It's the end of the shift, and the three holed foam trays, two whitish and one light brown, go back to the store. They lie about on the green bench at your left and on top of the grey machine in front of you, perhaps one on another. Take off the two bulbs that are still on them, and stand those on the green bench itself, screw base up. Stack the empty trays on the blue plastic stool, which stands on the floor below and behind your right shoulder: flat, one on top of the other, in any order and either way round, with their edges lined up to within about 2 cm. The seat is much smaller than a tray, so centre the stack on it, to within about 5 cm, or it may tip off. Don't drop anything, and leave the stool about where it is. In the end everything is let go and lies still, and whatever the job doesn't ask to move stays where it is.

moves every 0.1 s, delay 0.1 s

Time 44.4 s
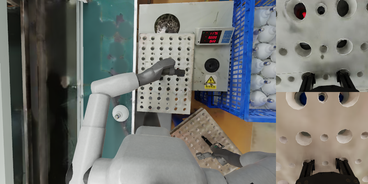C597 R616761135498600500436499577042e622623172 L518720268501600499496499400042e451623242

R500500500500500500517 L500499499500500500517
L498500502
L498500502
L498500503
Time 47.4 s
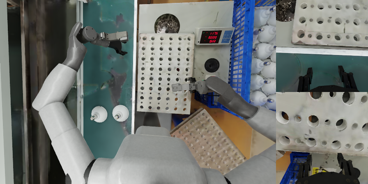C597 R563704252501600503487497599059e620611203 L462691307554584503507499400059e404608233

R452502558500507501500 L498500502
R451505555500508501500e449505551 L498500502
R452508553499508501500e445501547 L498500501e500494502
R464507546500506499500 Le500493502
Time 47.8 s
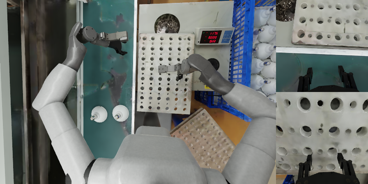C597 R544706274499600501498499600059e602617223 L462691307554584504508499400059e404608233

R472507534500505500500 L497499502
R486504517 L498499502
R494500506e493496506 L499499502
R499498502e499495503 L499499502
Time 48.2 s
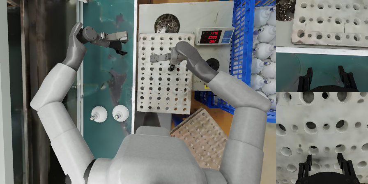C597 R534708285499600500503500600059e589618232 L462691307554584503507499400059e404607233

R501498502 L499499502
R500499502 L499499502
hold
hold
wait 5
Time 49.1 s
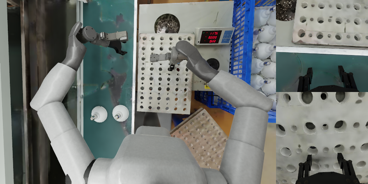C597 R534708285499600501503499600059e588617232 L462691308553584504508500400059e404607233

R498508502
R497517505
R497522502
R499521499
R500519498
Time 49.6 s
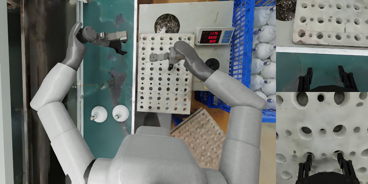C597 R534714287499600501503499600059e585620232 L462691308553584504508500400059e404607233

R500519499
R500512499500501501460e497501501
R499505499500501501460e500498502
R501500500500500500460
